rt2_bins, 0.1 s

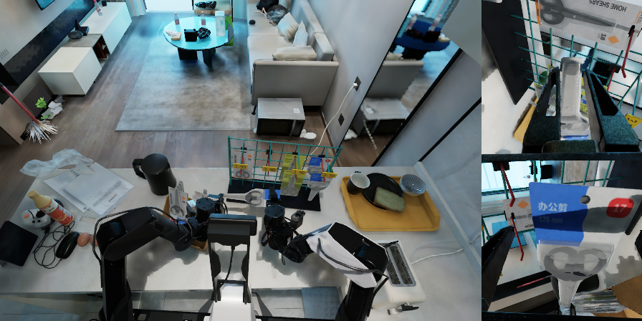R 379 -112 275, 90 7 -42, -42 -2 -91, 101. L 394 67 260, 88 -24 -41, 43 1 90, 18. Camera -43 -19 1051, 62 2 -79, 6 -100 1

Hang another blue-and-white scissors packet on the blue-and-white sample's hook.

0 129 128 128 128 128 128 1 128 127 128 128 128 128 255
